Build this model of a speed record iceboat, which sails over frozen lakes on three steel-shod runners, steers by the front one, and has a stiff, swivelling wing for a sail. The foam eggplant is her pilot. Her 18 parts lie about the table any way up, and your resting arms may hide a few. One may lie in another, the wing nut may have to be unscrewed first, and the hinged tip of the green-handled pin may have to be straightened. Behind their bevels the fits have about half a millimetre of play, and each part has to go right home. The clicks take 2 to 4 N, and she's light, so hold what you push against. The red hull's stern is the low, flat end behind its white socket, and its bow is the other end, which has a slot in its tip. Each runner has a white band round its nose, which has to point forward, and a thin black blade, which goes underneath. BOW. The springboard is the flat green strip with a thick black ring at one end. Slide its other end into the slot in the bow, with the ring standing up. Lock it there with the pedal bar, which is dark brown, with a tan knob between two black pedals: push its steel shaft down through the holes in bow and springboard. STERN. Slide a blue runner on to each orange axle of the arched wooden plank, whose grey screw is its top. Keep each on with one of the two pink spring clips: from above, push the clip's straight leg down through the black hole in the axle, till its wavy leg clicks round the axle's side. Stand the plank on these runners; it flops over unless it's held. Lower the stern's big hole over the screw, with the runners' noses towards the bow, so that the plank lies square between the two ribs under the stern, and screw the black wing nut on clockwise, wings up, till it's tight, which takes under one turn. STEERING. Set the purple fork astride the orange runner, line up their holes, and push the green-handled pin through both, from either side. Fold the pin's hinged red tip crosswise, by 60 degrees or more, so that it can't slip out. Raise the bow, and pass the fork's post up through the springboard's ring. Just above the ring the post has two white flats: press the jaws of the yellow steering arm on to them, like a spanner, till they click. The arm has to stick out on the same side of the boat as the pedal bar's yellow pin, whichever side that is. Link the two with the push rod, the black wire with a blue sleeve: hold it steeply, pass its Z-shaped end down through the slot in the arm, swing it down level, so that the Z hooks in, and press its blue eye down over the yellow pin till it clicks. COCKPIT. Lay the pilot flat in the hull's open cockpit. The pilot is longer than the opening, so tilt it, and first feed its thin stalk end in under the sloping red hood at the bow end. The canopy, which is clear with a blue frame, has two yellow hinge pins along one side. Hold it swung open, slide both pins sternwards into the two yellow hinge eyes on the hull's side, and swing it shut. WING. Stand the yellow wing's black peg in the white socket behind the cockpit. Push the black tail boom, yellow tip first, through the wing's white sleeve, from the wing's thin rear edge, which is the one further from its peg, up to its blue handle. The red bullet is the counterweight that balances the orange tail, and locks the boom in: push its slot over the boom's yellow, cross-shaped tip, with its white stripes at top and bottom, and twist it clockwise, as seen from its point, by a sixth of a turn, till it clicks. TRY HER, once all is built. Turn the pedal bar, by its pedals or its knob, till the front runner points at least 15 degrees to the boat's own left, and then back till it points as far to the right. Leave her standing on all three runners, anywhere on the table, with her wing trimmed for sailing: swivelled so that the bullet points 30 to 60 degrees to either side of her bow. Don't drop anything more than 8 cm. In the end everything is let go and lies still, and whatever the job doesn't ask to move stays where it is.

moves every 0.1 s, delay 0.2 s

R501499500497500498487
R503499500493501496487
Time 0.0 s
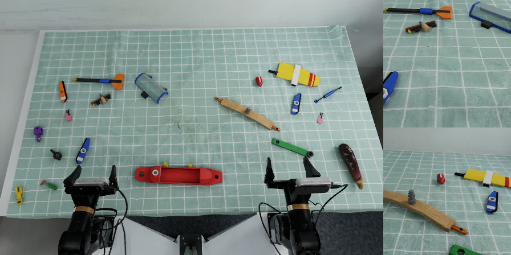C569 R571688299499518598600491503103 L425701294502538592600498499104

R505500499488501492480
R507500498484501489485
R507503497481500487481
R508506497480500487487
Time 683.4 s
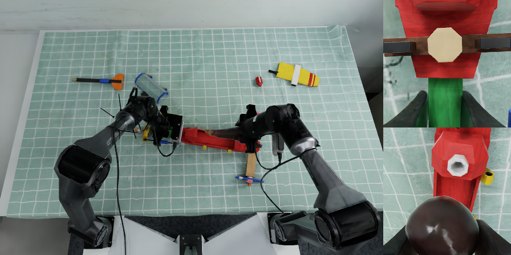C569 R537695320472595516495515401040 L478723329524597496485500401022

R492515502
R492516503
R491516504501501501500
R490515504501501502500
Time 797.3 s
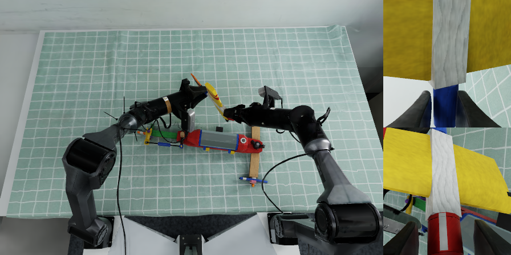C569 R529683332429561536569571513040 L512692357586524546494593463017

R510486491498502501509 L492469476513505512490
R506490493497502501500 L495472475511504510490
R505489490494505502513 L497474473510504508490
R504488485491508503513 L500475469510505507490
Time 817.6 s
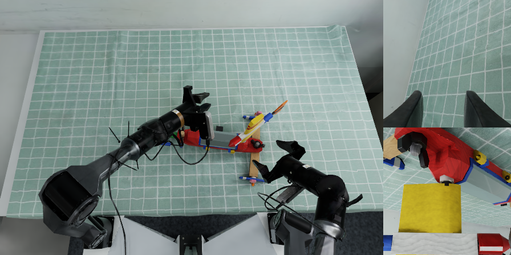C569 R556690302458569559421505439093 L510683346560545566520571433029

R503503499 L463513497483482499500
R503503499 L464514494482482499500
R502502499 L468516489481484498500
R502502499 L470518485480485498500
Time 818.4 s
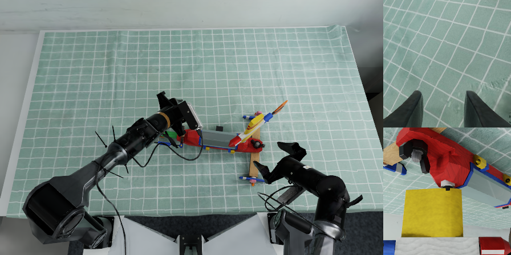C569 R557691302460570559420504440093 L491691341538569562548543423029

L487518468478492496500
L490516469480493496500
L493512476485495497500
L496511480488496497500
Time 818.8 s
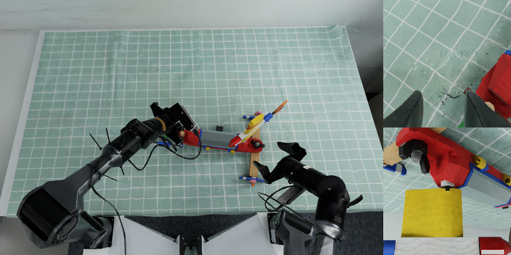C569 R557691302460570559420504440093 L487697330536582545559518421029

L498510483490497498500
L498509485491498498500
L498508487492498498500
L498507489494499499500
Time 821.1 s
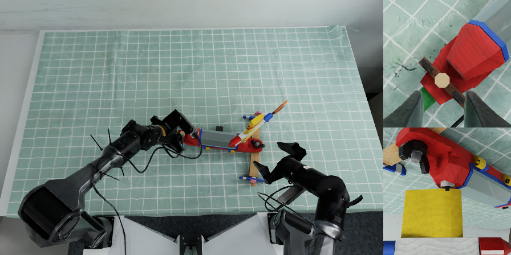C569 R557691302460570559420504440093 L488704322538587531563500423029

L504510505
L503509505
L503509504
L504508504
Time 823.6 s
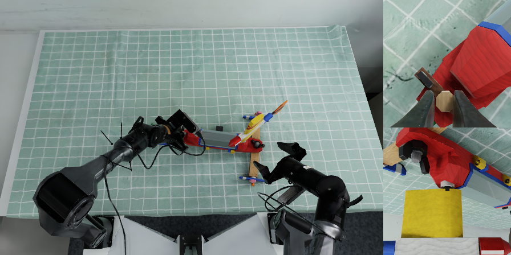C569 R557691302460570559420504440093 L491712325538587531564499423013

hold
L500500500500496500490
L500500500500492500490
L500500500500487500490
L500500499500483499490
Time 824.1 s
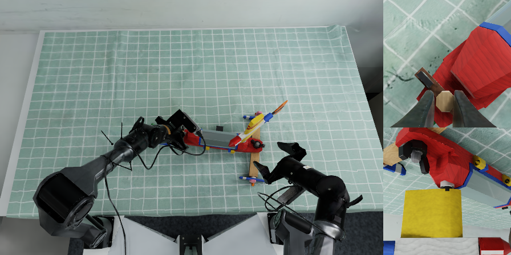C569 R557691302460570559420504440093 L491712325537587532566499425013

L499500499499480499490
L499500499499479499490
L498500499499478500490
L498500498499477500490
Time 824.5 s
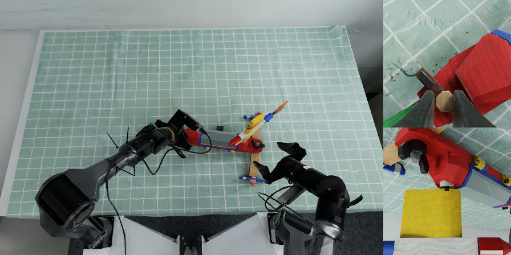C569 R557691302460570559420504440093 L492712326530587539581500441013

L498500499499479500490
L497501500499481500490
L497502501499488501490
L497503500499493501490
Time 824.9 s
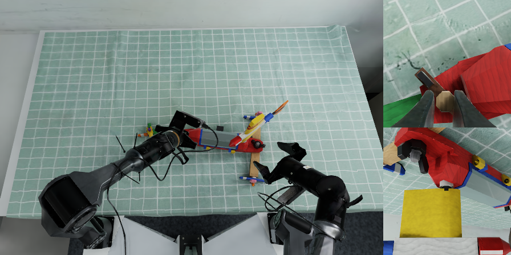C569 R557691302460570559420504440093 L492711325521587545592499461013

L497503500499497502490
L497503500
L498503500
L498503500
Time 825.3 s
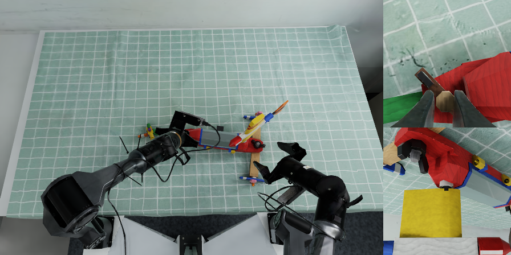C569 R557691302460570559420504440093 L492711325519587546594498465013

L497502500
L498502500
L498501500
L498501500
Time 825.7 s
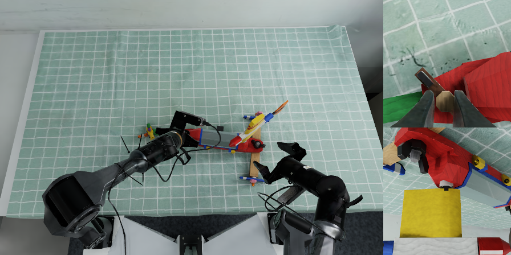C569 R557691302460570559420504440093 L492712325518587546594499466013

L498501500
L498501500
L498501500
L498501500
L498501500
hold
L499501500500505500490
L499501500500510500490
L499501500500517501490
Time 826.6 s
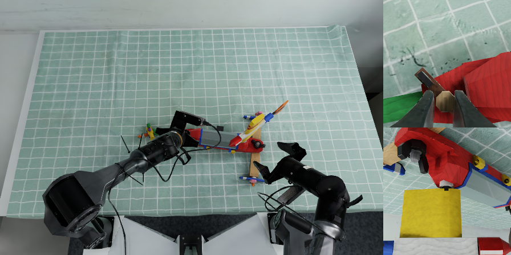C569 R557691302460570559420504440093 L492712325518587546594499465013

L499501500500521500490
L499499500501523499490
L499499499501523499490
L499499499502522499490
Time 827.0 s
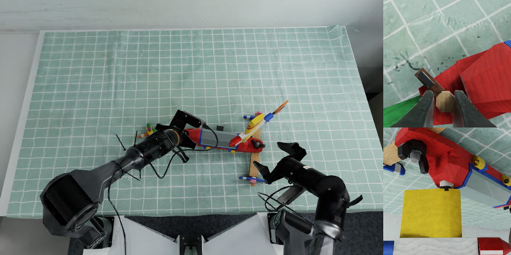C569 R557691302460570559420504440093 L492712326524588541586500449013

L499499499502522499490
L499499500502522499490
L500499499501523500490
L500499499501525500490
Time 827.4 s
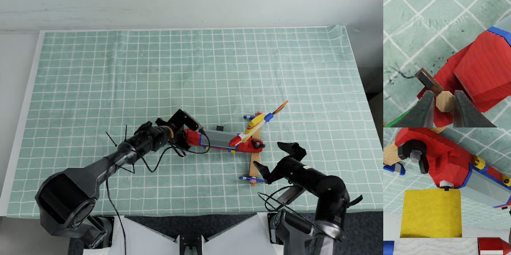C569 R557691302460570559420504440093 L491712326535588534571500429013

L500499500501526499490
L501498501501527499490
L502498501501527499490
L502498501502528499490
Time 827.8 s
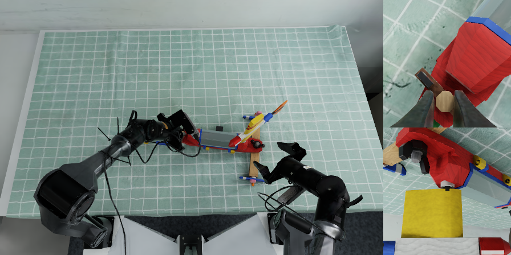C569 R557691302460570559420504440093 L491712325544588521545499410013

L502498501502528499490
L502498501502524499490
L502497502501519499490
L502498502501511499490
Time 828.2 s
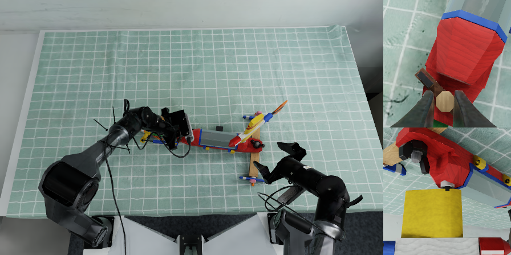C569 R557691302460570559420504440093 L491712326548587509519500402013

L502498502501505498490
L502498502
L502498502
L502498502
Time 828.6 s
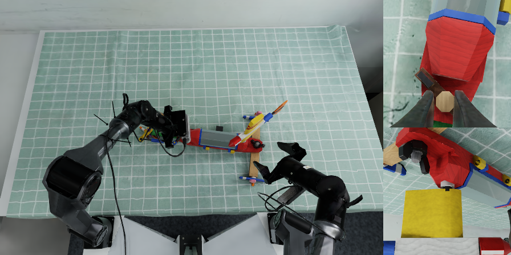C569 R557691302460570559420504440093 L491712326549587502505500400013

L502498502
L502498502
L501498501
L501498501
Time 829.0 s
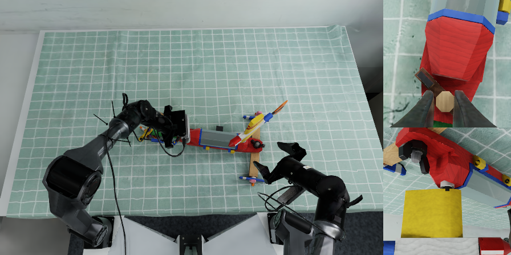C569 R557691302460570559420504440093 L491712326549587502505500400013

hold
hold
L501499501500499500514
L500499500500500500507
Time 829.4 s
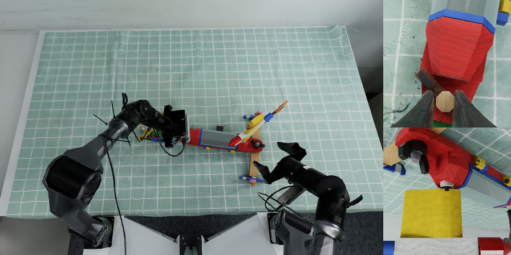C569 R557691302460570559420504440093 L491712326550587502505500400013

hold
hold
hold
hold
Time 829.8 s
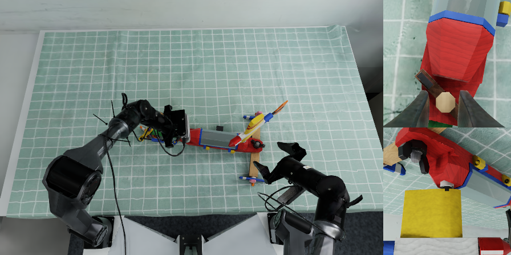C569 R557691302460570559420504440093 L491712326550587502506499400020

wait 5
L498497500
L496494500
L491485499
L487476498
L487464498499500501500
L489456498
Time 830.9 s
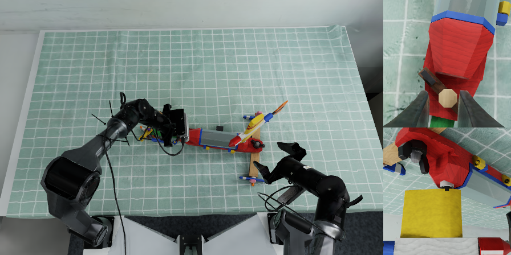C569 R557691302460570559420504440093 L489708327550587503505501400020

L493460497498499503500
L495467496498498504500
L497482496498498503500
L498493496
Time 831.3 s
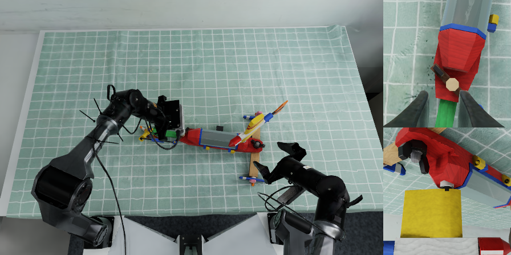C569 R557691302460570559420504440093 L487695328548587504506501400020

L500499495
L500500495
L500500496
L500500496
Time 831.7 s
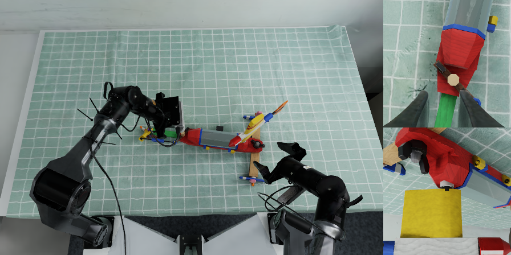C569 R557691302460570559420504440093 L486693328547588504507501400020

L500500496
L500500497
hold
hold
hold
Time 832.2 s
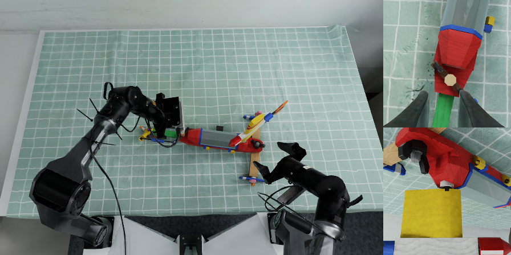C569 R557691302460570559420504440093 L486693327547588504507500400020

hold
hold
hold
hold
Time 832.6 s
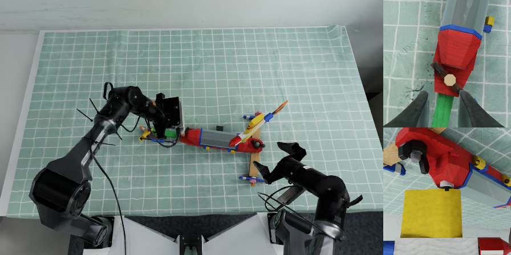C569 R557691302460570559420504440093 L486693327547588504507500400020

hold
hold
hold
hold
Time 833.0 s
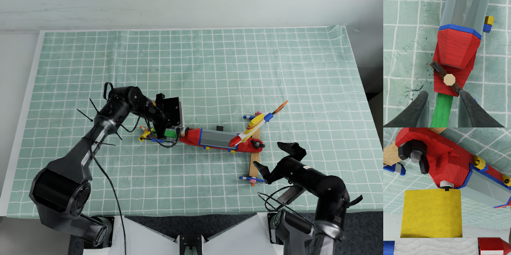C569 R557691302460570559420504440093 L486693327547588503507500400020

hold
hold
hold
hold
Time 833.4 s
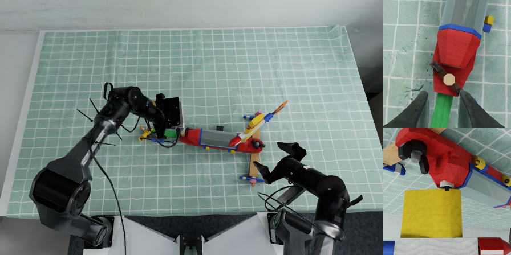C569 R557691302460570559420504440093 L486693327547588503507500400020

done
